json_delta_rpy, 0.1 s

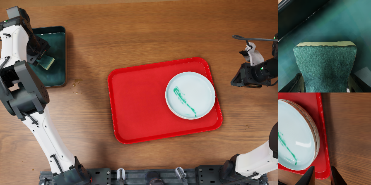R 304 -294 125, 2 39 -92, -1 -92 -39, 20. L 469 442 29, 7 14 -99, 87 -49 -1, 52. Camera 41 43 888, 30 0 -95, -3 -100 -1

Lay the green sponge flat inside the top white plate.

{"right": {"grip": 0.22}, "left": {"position": {"x": -0.1, "y": -0.1, "z": 12.8}, "grip": 0.49}}
